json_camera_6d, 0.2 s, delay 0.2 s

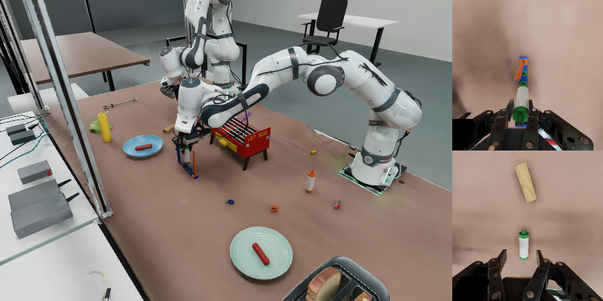R -224 -243 1658, 22 72 65, -66 -39 65, 59. L -178 -4 1272, -15 69 71, -81 32 -48, 28. Camera 806, 0 -84 -55
{"right": {"position": [-0.224, -0.243, 1.658], "rotation": [-0.721, 0.571, -0.393, -0.658, -0.386, 0.647], "gripper": 0.059}, "left": {"position": [-0.178, -0.004, 1.272], "rotation": [0.562, 0.649, -0.513, -0.814, 0.325, -0.481], "gripper": 0.028}}

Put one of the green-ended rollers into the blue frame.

{"right": {"position": [-0.225, -0.243, 1.657], "rotation": [-0.721, 0.570, -0.394, -0.658, -0.386, 0.646], "gripper": 0.058}, "left": {"position": [-0.178, 0.003, 1.278], "rotation": [0.561, 0.649, -0.514, -0.815, 0.324, -0.481], "gripper": 0.000}}
